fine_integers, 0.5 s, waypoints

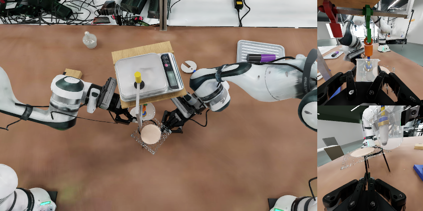R 313 8 63, -55 75 -36, 83 54 -14, 6. L 350 77 199, -21 -94 -25, -97 22 -1, 68. Camera 3 0 1023, 42 2 -91, 3 -100 -1
31293,841,6336,-10268,-16917,-5165,633,34993,7709,19871,11969,-15164,9394,6827

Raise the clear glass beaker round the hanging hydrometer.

33659,2179,5834,-10689,-16524,-5279,0,34338,7518,19730,11969,-15136,9225,2755
